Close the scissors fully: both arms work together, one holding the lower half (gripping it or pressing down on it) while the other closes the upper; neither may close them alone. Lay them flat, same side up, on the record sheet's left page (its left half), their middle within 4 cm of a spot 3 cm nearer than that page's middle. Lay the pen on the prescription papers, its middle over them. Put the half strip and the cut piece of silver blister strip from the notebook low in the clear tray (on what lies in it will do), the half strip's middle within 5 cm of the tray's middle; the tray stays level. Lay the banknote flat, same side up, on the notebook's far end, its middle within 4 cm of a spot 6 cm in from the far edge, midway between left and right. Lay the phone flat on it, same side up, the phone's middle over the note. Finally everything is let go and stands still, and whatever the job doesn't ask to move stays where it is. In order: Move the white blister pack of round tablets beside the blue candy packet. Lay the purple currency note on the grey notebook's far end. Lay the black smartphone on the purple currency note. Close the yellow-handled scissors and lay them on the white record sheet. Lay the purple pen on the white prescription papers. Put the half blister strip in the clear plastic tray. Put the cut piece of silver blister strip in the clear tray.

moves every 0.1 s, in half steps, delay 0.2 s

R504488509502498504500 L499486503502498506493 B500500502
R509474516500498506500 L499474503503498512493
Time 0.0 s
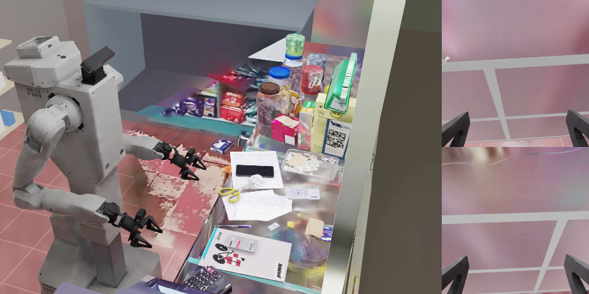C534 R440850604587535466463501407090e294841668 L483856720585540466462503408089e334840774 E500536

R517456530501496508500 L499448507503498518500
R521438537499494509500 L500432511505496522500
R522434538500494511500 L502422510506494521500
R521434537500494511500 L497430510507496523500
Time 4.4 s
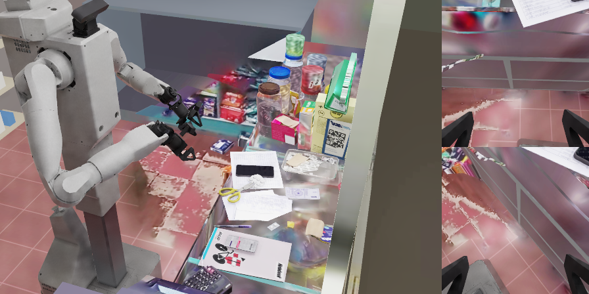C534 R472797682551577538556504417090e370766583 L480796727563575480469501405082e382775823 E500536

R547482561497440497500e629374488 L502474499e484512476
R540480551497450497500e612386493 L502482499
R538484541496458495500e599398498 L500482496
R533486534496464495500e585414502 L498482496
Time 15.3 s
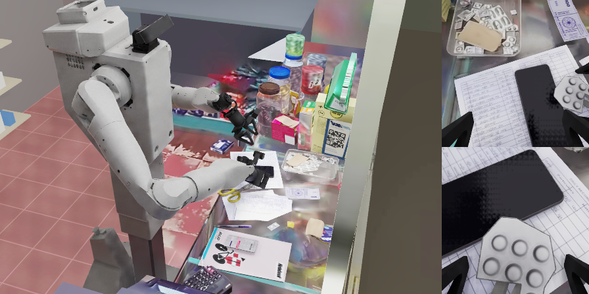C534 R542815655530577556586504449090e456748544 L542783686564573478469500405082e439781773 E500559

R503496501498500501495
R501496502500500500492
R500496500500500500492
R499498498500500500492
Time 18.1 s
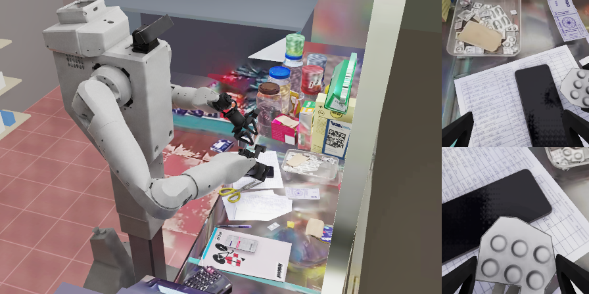C534 R544805655530577556586503449072e457747543 L542783686564573478469500405082e439781773 E500559

R559486443499514498500
R555486445499512498500
R552488446500512500500
R552488448500512500500
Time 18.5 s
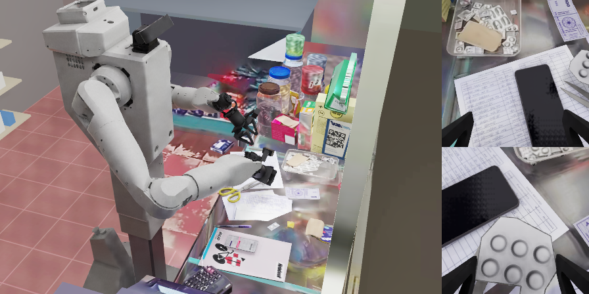C534 R553804645534577553582503443072e457745542 L542783686564573478469500405082e439781773 E500559

R556490447499512498500
R554492448499510498500
R554494448502510499500e512478497
R555494449502512499500e513480499
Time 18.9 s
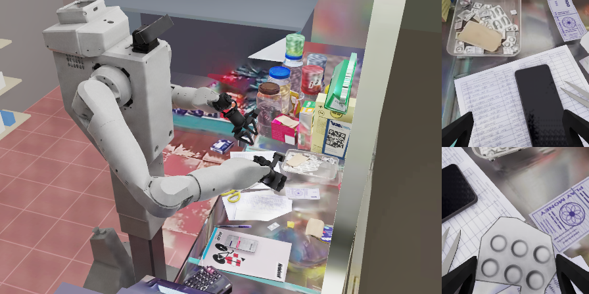C534 R562804636537578550578503437072e458743541 L542783686564573478469500405082e439781773 E500559

R556494447499512498500
R554498452499512498500
R551500455499510498500
R553502455501510497500
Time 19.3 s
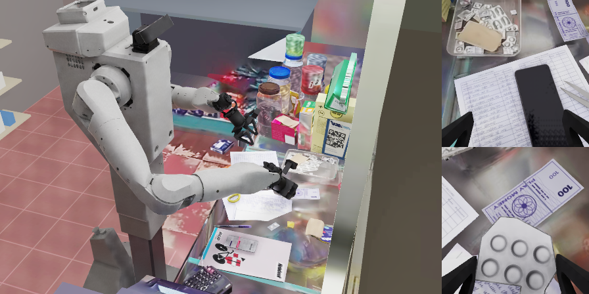C534 R573804623542578546571503430072e460740541 L542783686564573478469500405082e439781773 E500559

R552504453501510497500
R554502452499512498500
R534498473500508500500
R531500481502506499500
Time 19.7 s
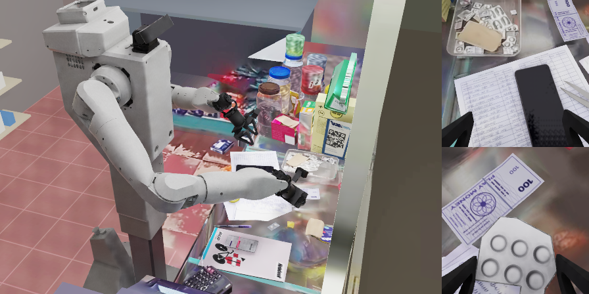C534 R582807613546578543566503425072e462740543 L542783686564573478469500405082e439781773 E500559

R530506477
R531508481501504497500
R521514483
R509516496
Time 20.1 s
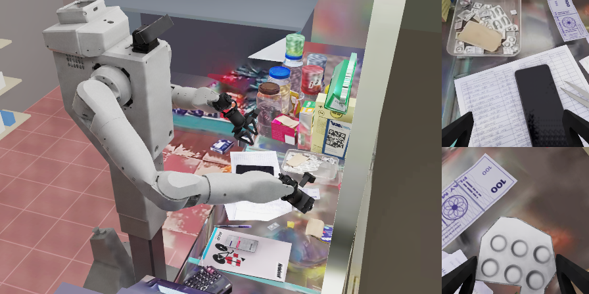C534 R587808610547578543564504423072e464741545 L542783686564573478469500405082e439781773 E500559

R503518503
R502518504
R501518502
R502514499
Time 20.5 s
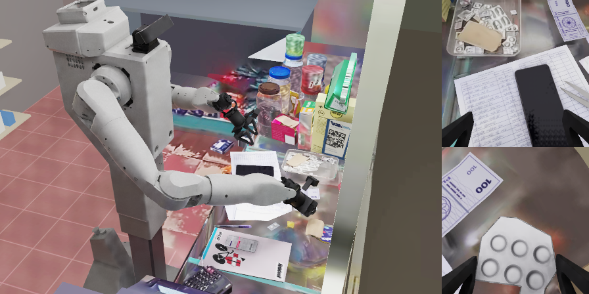C534 R589811608548577542562503422072e465741547 L542783686564573478469500405082e439781773 E500559

R502512499
R501512502
R501506502500500500514
R501502502500500500514
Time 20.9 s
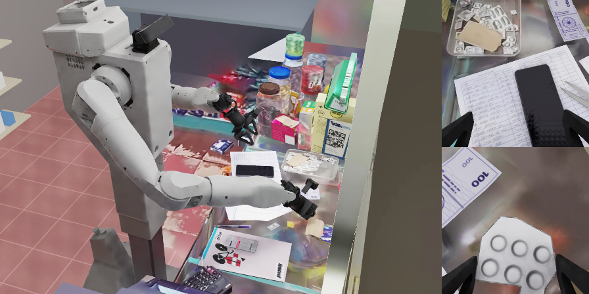C534 R589814608548577542562503422072e465743548 L542783686564573478469500405082e439781773 E500559

R503498501500500500509
hold
hold
hold
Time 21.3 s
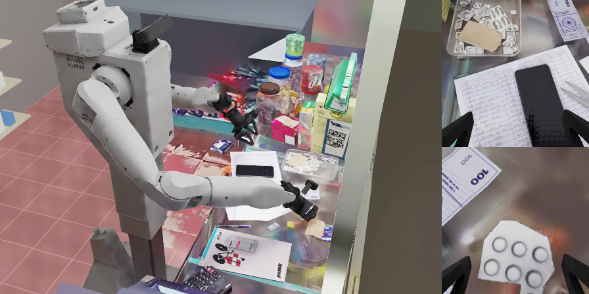C534 R589815608548577542562503422085e465743548 L542783686564573478469500405082e439781772 E500559

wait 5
R497484499 L511502489499498498500
R497470499 L520506479
R477462492499500498495 L535510464500496496500
R458454487499500498495 L546512455499494492500
R442462478500502500492 L552514447497492493500
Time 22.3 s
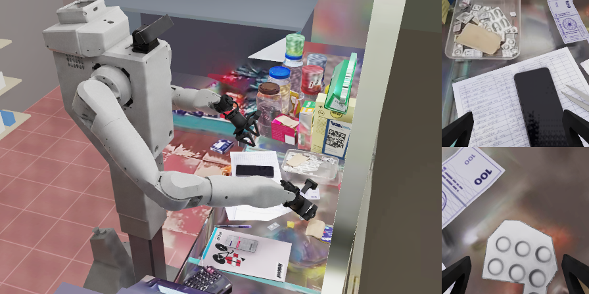C534 R588812609548577542563503422083e463742546 L546784684566572480470502405082e442783768 E500559

R435474472500504500492 L552512448497492493500e536528436
R433478473500502500492 L552510448499492492500
R429484479501500502492 L550510447499494492500
R430482481501502502492 L552512448497492493500e543512452
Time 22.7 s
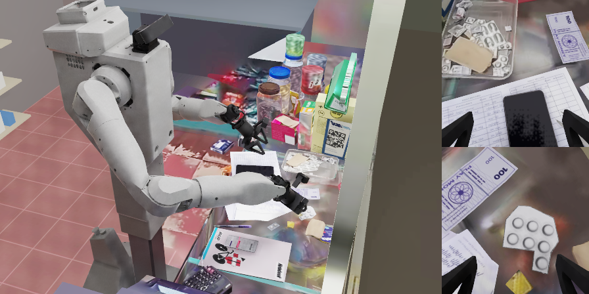C534 R577805606549577541563502422071e454740537 L555789674571569483474503403082e448789757 E500559

R430482483501502502492 L552512448497494493500
R432480480500502500492 L553512450499494492500
R433482478500502500492 L553510450498492490500
R430482481501502502492 L550512447499492492500e520514427
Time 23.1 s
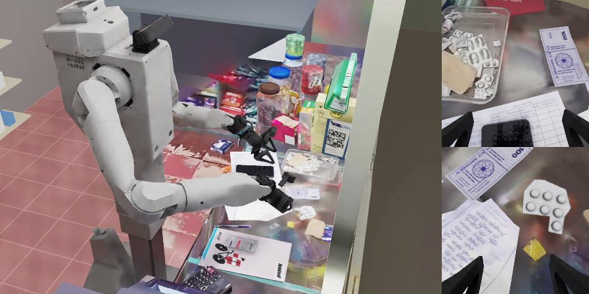C534 R563802603549577541562502422058e443739529 L565792664575565486479504402082e454792746 E500559

R431482478500502500492 L550514447499494492500e513516421
R432484480500502500492 L546516443498494494500
R429486479500502500492 L547514444498494494500
R430486481501502502492 L549512446497494493500
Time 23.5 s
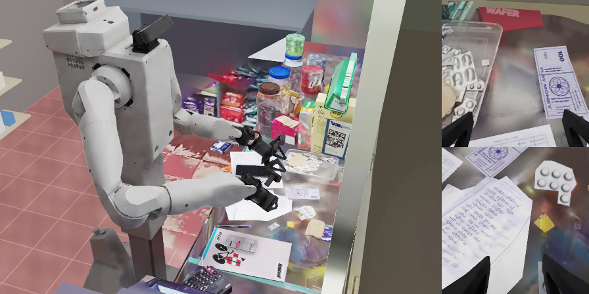C534 R552800601549577540562501421047e434737523 L574796655579561489483504401082e459794736 E500559

R430486481501502502492 L553510450498494490500e509506416
R432486480498502501492 L551512449499494492500e501506407
R430488481500502500494 L548518442498492494500e504502403
R428490482 L529540439497496497500
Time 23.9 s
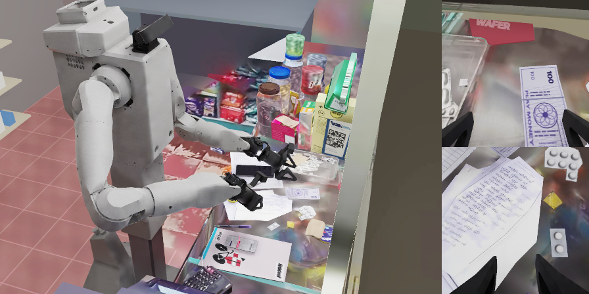C534 R537797597550577539561501421033e420734517 L586799647584554495490506401082e464795722 E500559

R427492480 L527542459498496496500
R429492479 L516542481e487500462
R430492481 L509534501e476502467
R428494482498502501500 L499518503
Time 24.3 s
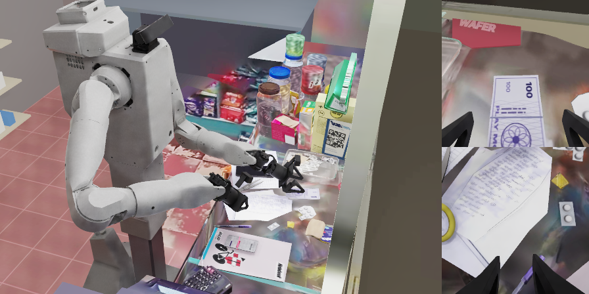C534 R525795594550577540561501421030e409731514 L590806636585553494490504401082e464796711 E500559

R434494481 L488512487
R456494488 L494502491
R465496488 Le479500476
R467494492 Le478500472
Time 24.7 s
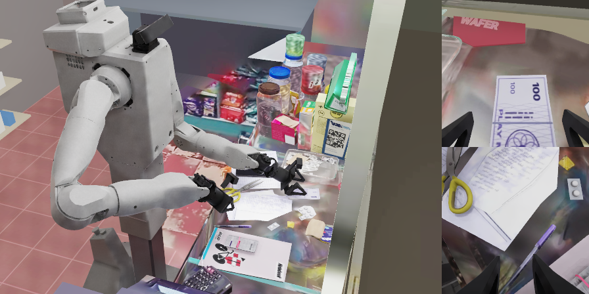C534 R513794591550578539560501420030e398726511 L592809637585553495491505401082e462796707 E500559

R466494496 L494500496
R472496494 L493502494
R478498494 L502498504
R486498497 L504496505e485498480
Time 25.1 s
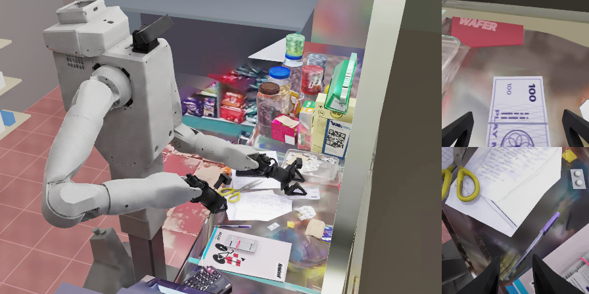C534 R507794590550578539560501420030e392723510 L591809636585552495491504400082e460797704 E500559

R486496497 L503496503e485498478
R486496497
R481496497 L494500491
R481498497
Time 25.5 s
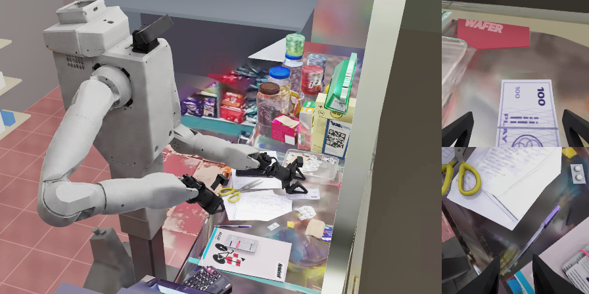C534 R504794589550577538560501420030e389722510 L592809637585552495492504400082e459797703 E500559

R487496499 L502498504
R494498500 L503496503
R496498502 L503496503
R496498502
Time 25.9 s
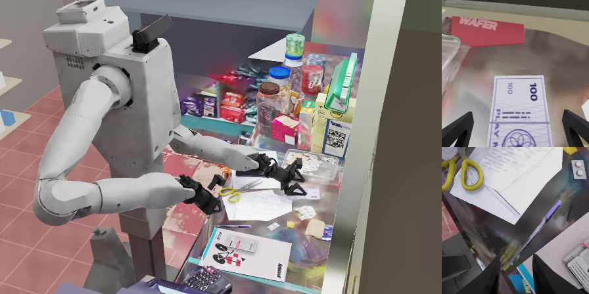C534 R502794588550578538560501420030e387721510 L592809637585552495491504400082e458797702 E500559

R496498502
R496498502
R498496501
hold
hold
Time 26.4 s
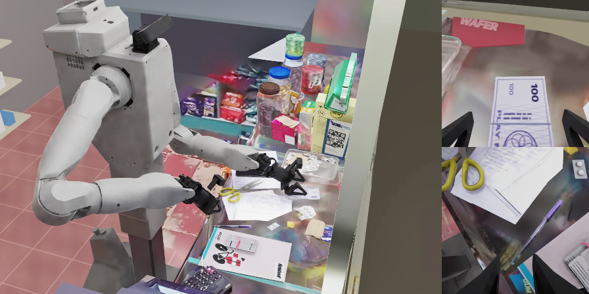C534 R502794588550578538560501420030e387721510 L592809637585552495491504400082e458797702 E500559

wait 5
L498510496
L498524494
L498528494
L497524499
L497518499
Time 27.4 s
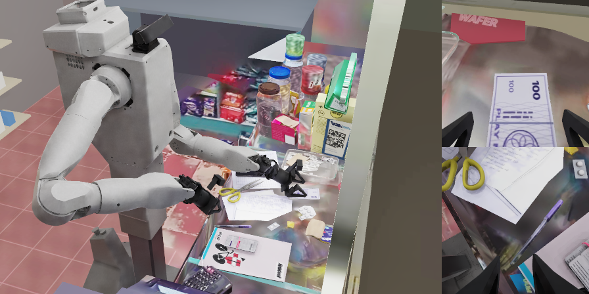C534 R502794588550578538560501420030e387721510 L592813637585553496492505400082e458797702 E500559

L497514499
L497508499
hold
L497502499498502501495
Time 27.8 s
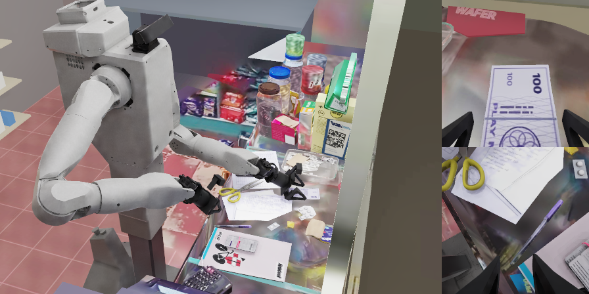C534 R502794588550578538560501420030e387721510 L592815637585552495492504400082e458797702 E500559

L497502499500502500495
L498502501500500500495
L497500499500500500495e493498492
L499500498500500500495
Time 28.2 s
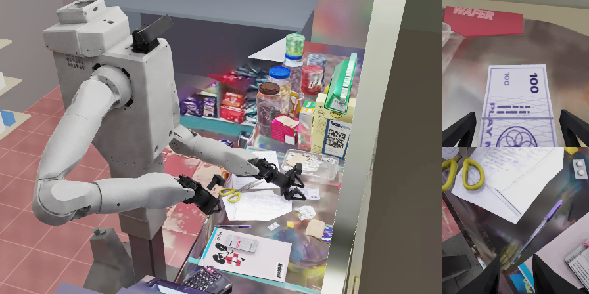C534 R502794588550578538560501420030e387721510 L592815636585552494491504400077e458797702 E500559

L498500501500500500495
L500498500500500500495
L501498502500500500495
L500498500500500500495
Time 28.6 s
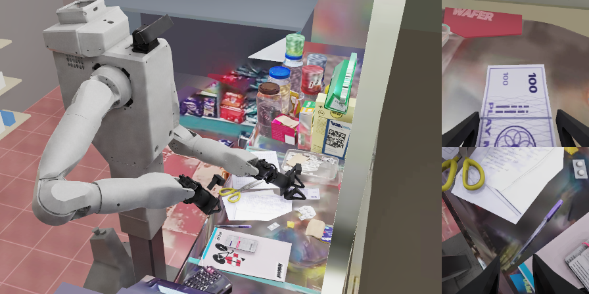C534 R502794588550578538560501420030e387721510 L592816636585552494491504400069e457797702 E500559

L501498502500500500495
L501498502500500500495
L501498502500500500495
L501498502500500500495
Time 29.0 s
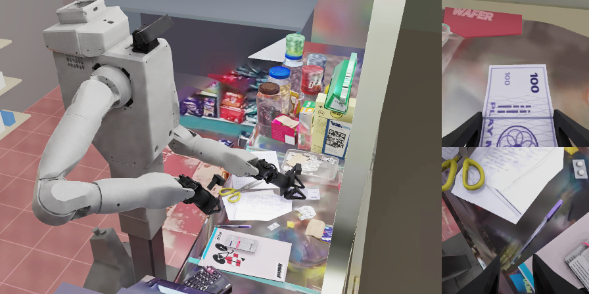C534 R502794588550578538560501420030e387721510 L592816636585552494491504400065e457797702 E500559

L501488502500500500508
L501478502
L500464500
L500452496
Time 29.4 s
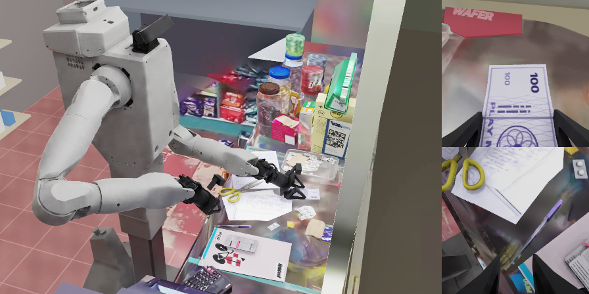C534 R502794588550578538560501420030e387721510 L592815637585552494491504401065e457797702 E500559

L501452493
L501460493
L502476495
L503484497
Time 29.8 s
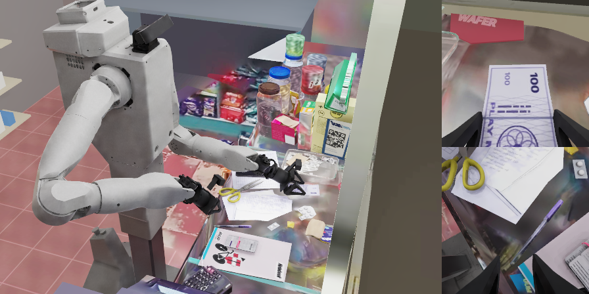C534 R502794588550578538560501420030e387721510 L591810637585553494491505401065e457797702 E500559

L501490497
L501490497
L502490495
L503490497
L501492497
L499494498
L499494498
L499496498
L499496498
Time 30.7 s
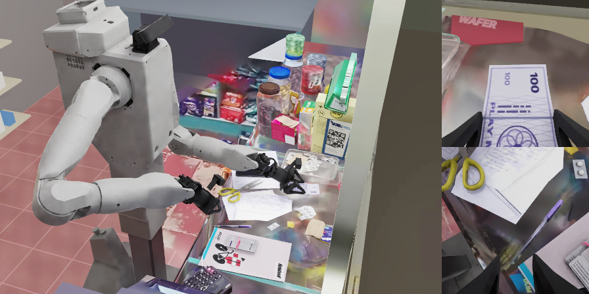C534 R502794588550578538560501420030e387721510 L591809637585553494491504401065e457797701 E500559

hold
L495496487500508500500
L489494472500514500500
L481490454500524500500
L477490444500532500500
L478486446502534499500
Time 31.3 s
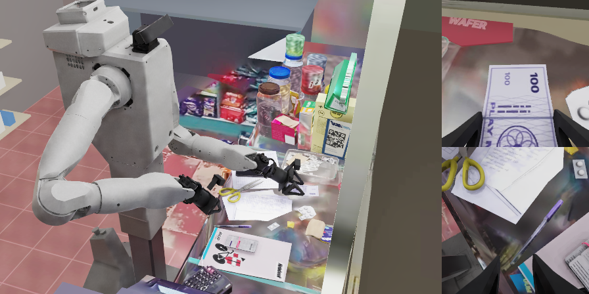C534 R502794588550578538560501420030e387721510 L588809630583553486481503402065e458797703 E500559

L481484447504532498500
L479484444502532499500
L479484442502532499500
L480486446501532497500e549484536
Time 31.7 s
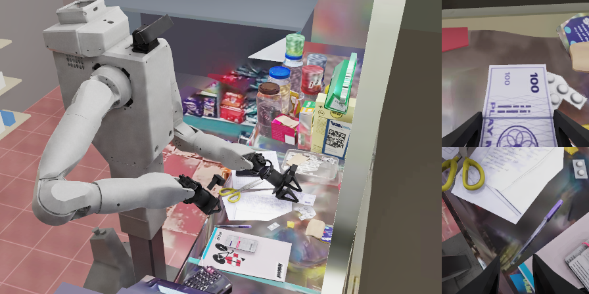C534 R502794588550578538560501420030e387721510 L582807617577553466458503409065e463796709 E500559

L482486445501532497500e556480536
L485486448501532497500
L487484447501532497500
L485488446501532497500
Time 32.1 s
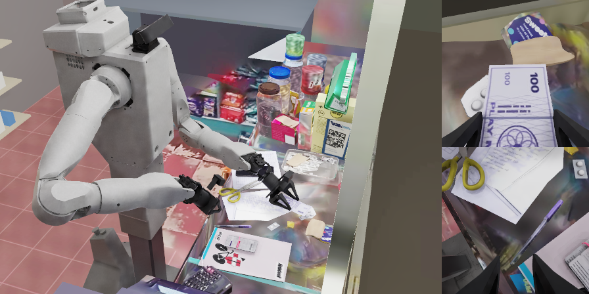C534 R502794588550578538560501420030e387721510 L575805603566553448437503423065e471794714 E500559

L480488441501532497500
L481490443501532497500
L484490444501532497500
L486490445501532497500
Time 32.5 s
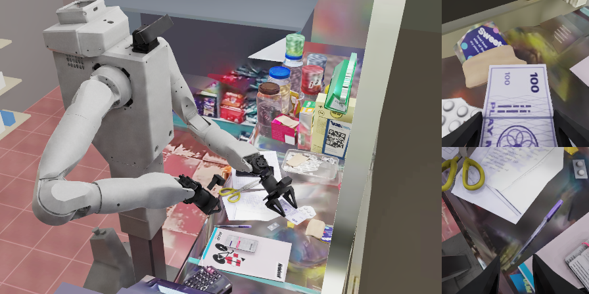C534 R502794588550578538560501420030e387721510 L569804590551553433420502440065e481790716 E500559

L488488444501532497500
L487490441501532497500
L487490441501532497500
L485492441501532497500
